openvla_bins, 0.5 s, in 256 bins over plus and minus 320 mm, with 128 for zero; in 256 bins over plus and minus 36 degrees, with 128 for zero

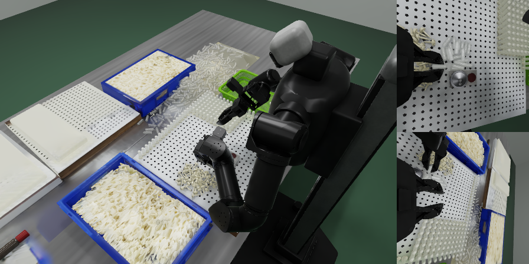R 101 -55 1299, -62 42 66, 30 -65 70, 30. L 74 169 1292, 22 42 88, 81 43 -40, 13. Camera 1075, 0 -69 -73

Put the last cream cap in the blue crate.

128 128 128 128 128 128 84 129 126 130 128 128 128 8
